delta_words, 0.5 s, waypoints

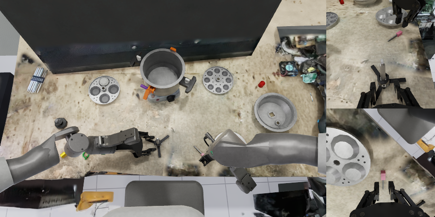R 148 802 122, -7 99 8, -72 1 -70, 19. L -43 814 164, 85 50 12, 15 -1 -99, 36. Camera 849, 0 94 34, 100 0 0

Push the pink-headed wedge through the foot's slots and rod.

R right 0 tipaway 0 L right 20 down 11 away 4 tipaway 0 open 1
